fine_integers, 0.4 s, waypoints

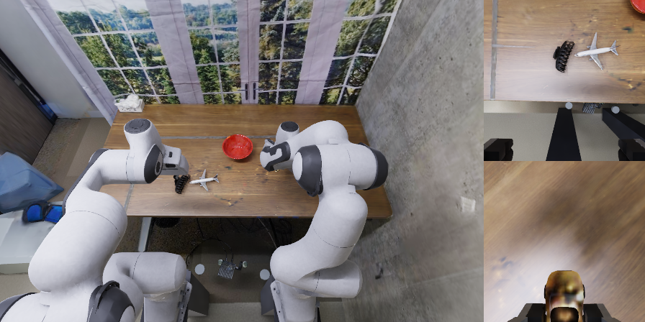R 519 -229 101, 0 0 -100, -69 -73 0, 27. L 332 246 321, 1 1 -100, 0 -100 -1, 78. Camera -132 -32 1125, 55 -1 -83, -1 -100 1
51939,-22939,10147,-29158,11621,-51,2706,33184,24585,32148,-31353,-60,-126,7800

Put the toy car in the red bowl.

60236,-11191,10959,-30978,5143,10,2251,33184,24584,32148,-31353,-60,-126,7800
